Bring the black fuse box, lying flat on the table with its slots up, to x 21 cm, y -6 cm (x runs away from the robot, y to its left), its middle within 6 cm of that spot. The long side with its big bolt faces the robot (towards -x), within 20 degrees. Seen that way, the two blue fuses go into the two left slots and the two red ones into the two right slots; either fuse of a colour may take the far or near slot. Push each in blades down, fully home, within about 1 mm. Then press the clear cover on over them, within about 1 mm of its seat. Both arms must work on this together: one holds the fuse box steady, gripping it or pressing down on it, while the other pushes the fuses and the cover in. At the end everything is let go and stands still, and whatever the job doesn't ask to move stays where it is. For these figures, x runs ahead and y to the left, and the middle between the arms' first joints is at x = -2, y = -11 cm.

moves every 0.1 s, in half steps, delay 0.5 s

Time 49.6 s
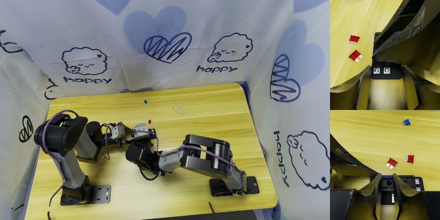C562 R469709334475522594597500526018 L467715328595515527527502404050

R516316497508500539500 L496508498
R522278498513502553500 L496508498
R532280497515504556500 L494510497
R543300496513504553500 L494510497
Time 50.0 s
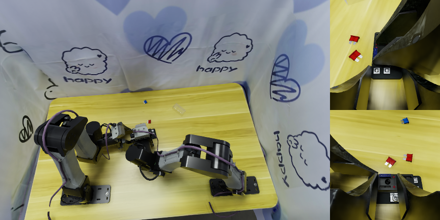C562 R470709334475524594596498526030 L467715328595515527527502404050

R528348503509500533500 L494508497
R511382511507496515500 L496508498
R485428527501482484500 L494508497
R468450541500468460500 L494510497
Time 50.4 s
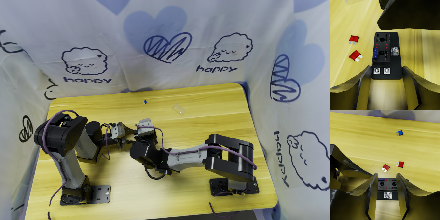C562 R475692332471522593596505528030 L467715328595515527527502404050

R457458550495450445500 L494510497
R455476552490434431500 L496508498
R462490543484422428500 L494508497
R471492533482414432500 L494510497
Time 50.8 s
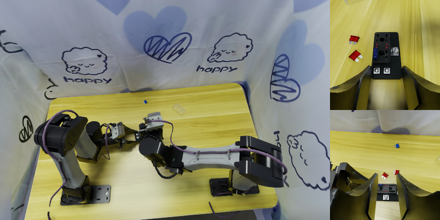C562 R480680332468520593595509530030 L467715328595515527527502404050

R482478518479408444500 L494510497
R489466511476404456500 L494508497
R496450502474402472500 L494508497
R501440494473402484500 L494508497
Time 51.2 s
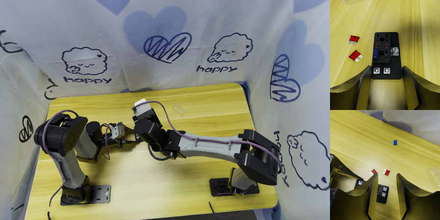C562 R477683340460541582584482550030 L467715328595515527527502404050

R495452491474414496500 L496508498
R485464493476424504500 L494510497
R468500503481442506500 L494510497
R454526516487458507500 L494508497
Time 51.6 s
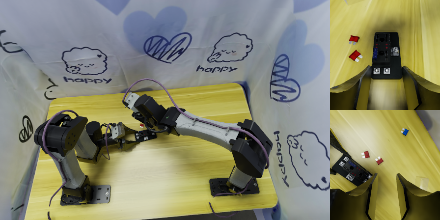C562 R479689344453571552549472582030 L467715328595515527527502404050

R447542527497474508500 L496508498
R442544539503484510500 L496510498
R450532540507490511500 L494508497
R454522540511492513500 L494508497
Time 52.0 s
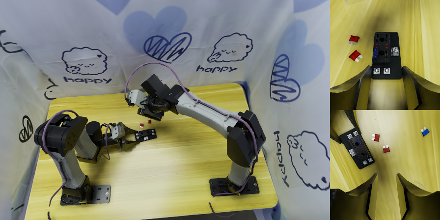C562 R483690344449584516514489598030 L467715328595515527527502404050

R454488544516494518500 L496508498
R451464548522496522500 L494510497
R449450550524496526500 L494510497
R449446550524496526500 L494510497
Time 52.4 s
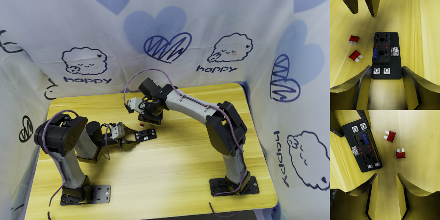C562 R482707342456590496503505600030 L467715328595515527527502404050

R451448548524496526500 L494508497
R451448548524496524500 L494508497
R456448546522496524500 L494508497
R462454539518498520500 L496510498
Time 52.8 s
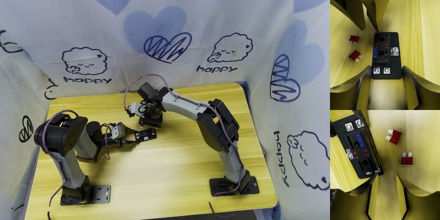C562 R483714341460591492502510600030 L467715328595515527527502404050

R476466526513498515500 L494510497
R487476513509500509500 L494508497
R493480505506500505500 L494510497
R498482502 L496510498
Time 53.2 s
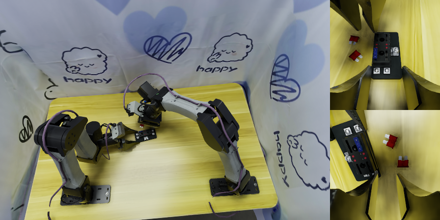C562 R480713343456590494501507600030 L467715328595515527527502404050

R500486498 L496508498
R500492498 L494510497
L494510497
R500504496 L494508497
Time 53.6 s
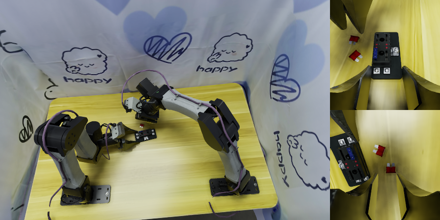C562 R477710347451587499500501600030 L467715328595515527527502404050

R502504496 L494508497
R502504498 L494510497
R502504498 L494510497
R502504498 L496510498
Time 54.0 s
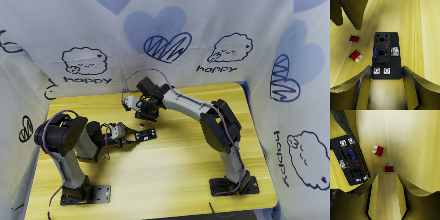C562 R476708347449586500500499600030 L467715328595515527527502404050

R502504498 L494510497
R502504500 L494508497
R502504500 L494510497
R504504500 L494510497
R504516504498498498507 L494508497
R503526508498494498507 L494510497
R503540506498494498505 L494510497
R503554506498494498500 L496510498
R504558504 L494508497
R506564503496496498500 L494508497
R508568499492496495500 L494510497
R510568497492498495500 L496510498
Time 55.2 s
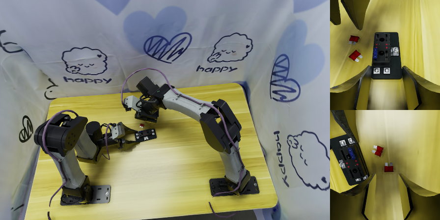C562 R476708348449586501499499600037 L467715328595515527527502404050

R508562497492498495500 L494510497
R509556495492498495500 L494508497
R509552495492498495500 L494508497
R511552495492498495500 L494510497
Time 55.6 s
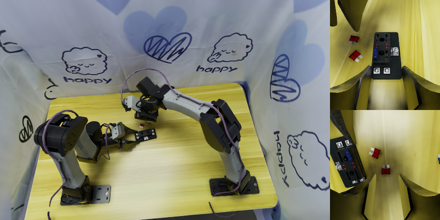C562 R476708349448585502497496600037 L467715328595515527527502404050

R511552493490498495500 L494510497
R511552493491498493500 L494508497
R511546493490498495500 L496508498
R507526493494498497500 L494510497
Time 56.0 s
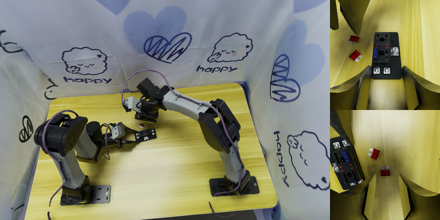C562 R475710349448585502497496600037 L467715328595515527527502404050

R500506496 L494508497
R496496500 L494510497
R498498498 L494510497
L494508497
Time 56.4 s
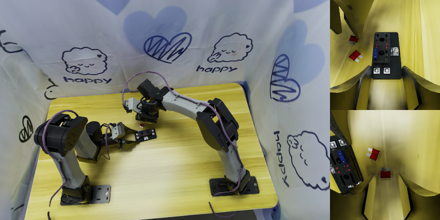C562 R476714349450586500497498600037 L467715328595515527527502404050

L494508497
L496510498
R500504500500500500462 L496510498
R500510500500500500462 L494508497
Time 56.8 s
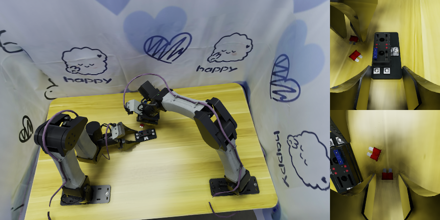C562 R477717348450587498496500600037 L467715328595515527527502404050

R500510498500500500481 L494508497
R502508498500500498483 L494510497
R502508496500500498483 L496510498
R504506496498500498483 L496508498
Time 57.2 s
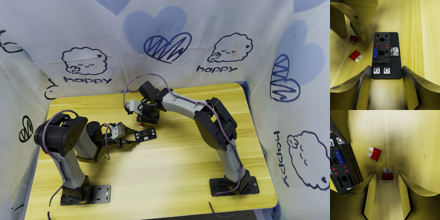C562 R477717348450587498496500600028 L467715328595515527527502404050

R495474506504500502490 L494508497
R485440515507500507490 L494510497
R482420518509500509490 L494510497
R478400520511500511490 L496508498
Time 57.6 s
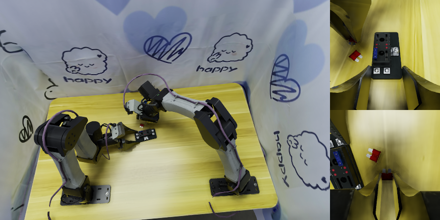C562 R476717349449586499496499600018 L467715328595515527527502404050

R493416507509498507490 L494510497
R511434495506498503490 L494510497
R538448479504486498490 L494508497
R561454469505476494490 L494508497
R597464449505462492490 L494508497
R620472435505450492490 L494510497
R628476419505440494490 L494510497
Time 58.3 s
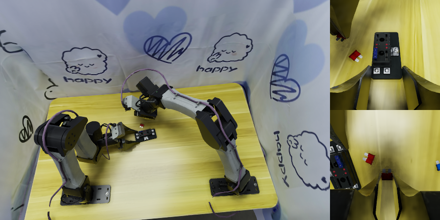C562 R474711351447585501496496600018 L467715328595515527527502404050

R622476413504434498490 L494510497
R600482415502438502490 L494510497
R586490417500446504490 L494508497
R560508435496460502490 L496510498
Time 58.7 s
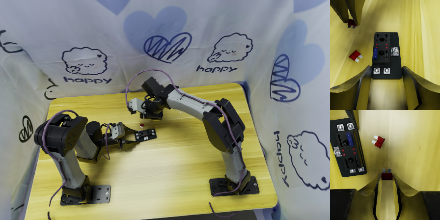C562 R483709347449586496484495599018 L467715328595515527527502404050

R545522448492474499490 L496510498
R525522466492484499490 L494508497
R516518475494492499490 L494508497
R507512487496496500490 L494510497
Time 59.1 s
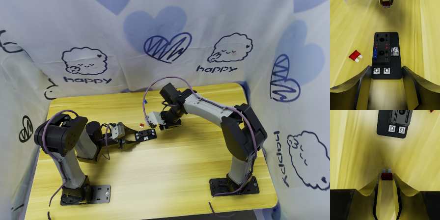C562 R502710335454587483457495590018 L467715328595515527527502404050

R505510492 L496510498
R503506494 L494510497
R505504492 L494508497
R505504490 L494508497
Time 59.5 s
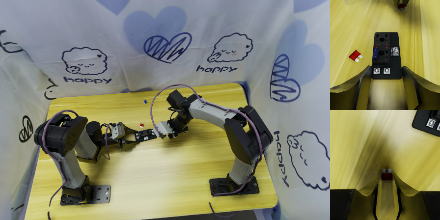C562 R508715329457587475446498584018 L467715328595515527527502404050

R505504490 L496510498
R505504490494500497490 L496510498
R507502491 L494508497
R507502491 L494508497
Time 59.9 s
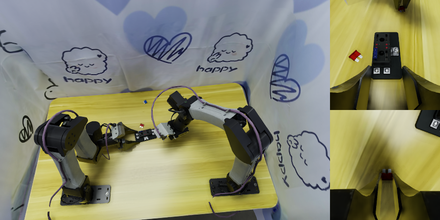C562 R508716328457587475445497583018 L467715328595515527527502404050

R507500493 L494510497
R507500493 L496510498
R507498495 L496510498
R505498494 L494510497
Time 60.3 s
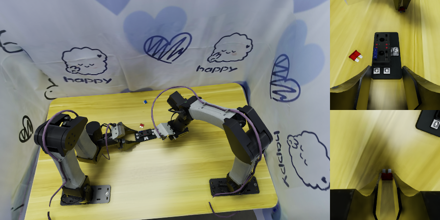C562 R508716328457587475445497583018 L467715328595515527527502404050

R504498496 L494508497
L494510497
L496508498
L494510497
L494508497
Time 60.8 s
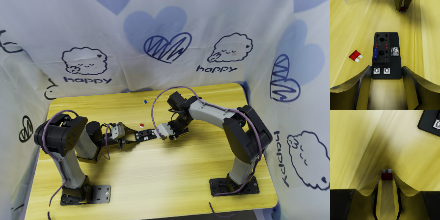C562 R509716328457586474445498583018 L467715328595515527527502404050

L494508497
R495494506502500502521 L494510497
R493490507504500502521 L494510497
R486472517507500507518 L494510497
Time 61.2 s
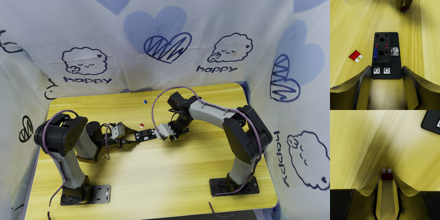C562 R509716327458587473445500583018 L467715328595515527527502404050

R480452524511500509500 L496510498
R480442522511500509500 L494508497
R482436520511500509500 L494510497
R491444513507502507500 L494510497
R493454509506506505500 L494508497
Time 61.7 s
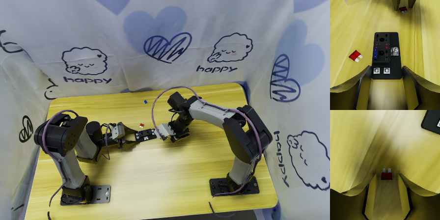C562 R509716327458587473445500583037 L467715328595515527527502404050

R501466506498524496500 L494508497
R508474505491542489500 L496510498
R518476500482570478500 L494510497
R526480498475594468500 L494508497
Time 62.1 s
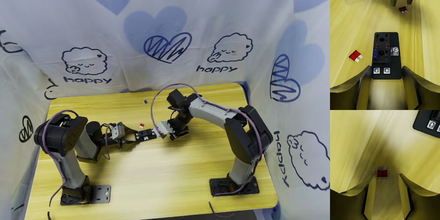C562 R508713328457586474445498583037 L467715328595515527527502404050

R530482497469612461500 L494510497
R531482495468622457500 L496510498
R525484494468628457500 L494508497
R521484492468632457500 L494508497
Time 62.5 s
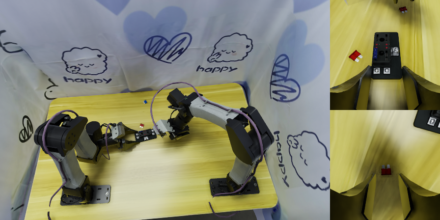C562 R509712327458587473453505588037 L467715328595515527527502404050

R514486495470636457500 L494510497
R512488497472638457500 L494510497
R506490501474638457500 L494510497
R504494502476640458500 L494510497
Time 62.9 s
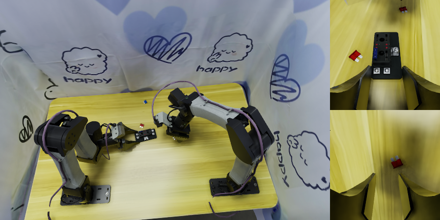C562 R513712325462590477503526596037 L467715328595515527527502404050

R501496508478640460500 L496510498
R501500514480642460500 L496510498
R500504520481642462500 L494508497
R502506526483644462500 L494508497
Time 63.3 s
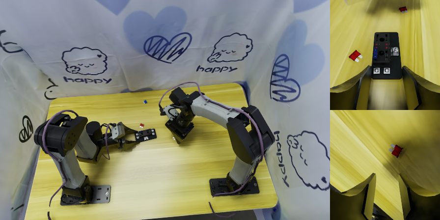C562 R515711323468593482563535569037 L467715328595515527527502404050

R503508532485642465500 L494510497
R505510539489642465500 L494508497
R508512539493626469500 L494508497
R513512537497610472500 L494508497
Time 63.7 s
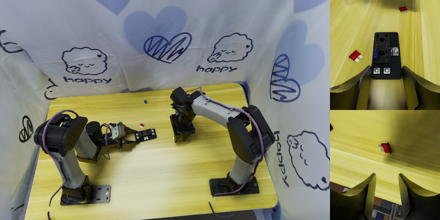C562 R514711323476596487596526511037 L467715328595515527527502404050

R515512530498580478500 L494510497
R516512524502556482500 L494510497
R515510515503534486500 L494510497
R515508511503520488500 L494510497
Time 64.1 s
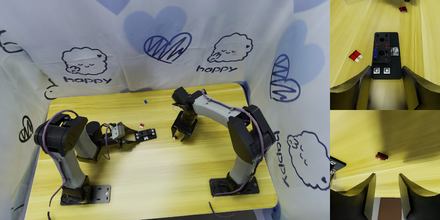C562 R513712326482598490585510448037 L467715328595515527527502404050

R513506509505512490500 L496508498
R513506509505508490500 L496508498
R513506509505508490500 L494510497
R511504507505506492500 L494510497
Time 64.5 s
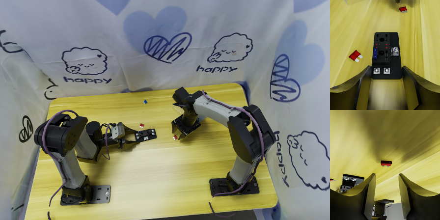C562 R513713329486599492561502421037 L467715328595515527527502404050

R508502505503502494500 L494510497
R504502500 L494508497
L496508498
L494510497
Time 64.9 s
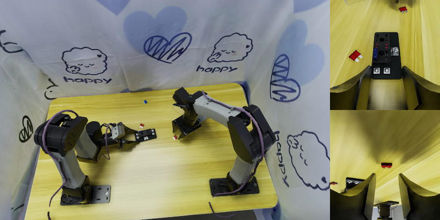C562 R514713330488599493557501418037 L467715328595515527527502404050

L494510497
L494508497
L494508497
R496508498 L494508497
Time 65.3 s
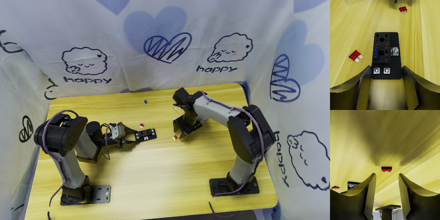C562 R515714331491599495555501417037 L467715328595515527527502404050

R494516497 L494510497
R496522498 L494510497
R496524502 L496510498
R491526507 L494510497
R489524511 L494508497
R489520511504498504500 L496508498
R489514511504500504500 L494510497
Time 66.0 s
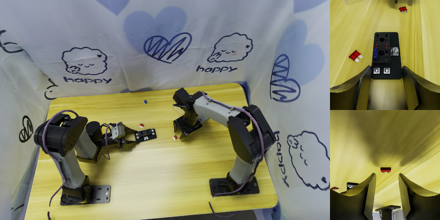C562 R515714330492599494555500417037 L467715328595515527527502404050

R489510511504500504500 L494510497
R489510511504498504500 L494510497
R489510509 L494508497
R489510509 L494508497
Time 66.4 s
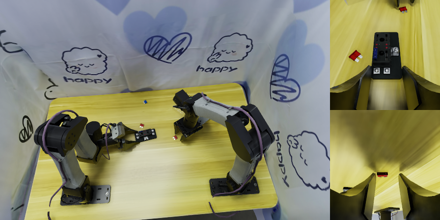C562 R516717329493599493555498417037 L467715328595515527527502404050

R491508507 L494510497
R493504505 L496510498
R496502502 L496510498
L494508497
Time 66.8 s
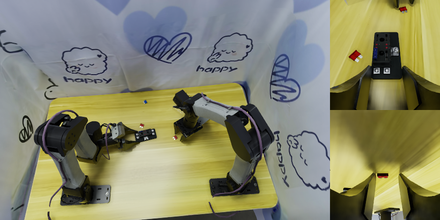C562 R516717330492599493555498417037 L467715328595515527527502404050

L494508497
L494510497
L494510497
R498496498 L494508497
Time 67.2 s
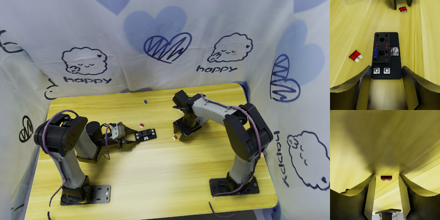C562 R515718331491599495555500417037 L467715328595515527527502404050

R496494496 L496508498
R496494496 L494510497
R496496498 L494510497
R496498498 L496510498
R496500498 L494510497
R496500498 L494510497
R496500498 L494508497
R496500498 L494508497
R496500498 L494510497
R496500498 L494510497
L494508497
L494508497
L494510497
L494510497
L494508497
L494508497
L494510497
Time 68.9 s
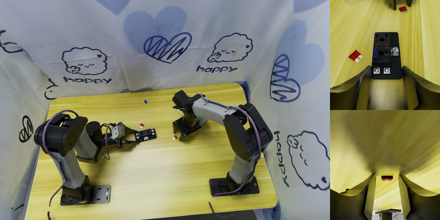C562 R515718331491599495556501417037 L467715328595515527527502404050

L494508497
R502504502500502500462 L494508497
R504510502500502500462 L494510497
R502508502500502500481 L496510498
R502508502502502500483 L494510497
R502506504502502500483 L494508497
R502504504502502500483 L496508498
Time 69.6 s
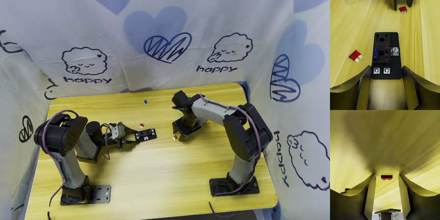C562 R514718330491599494556500417028 L467715328595515527527502404050

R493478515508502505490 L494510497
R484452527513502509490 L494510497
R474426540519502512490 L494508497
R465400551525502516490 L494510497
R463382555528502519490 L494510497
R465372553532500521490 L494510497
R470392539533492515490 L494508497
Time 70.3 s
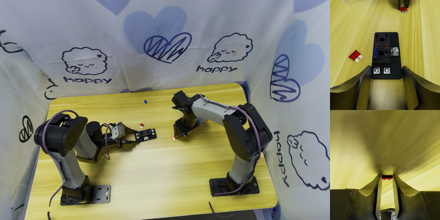C562 R514718330491599494556500417018 L467715328595515527527502404050

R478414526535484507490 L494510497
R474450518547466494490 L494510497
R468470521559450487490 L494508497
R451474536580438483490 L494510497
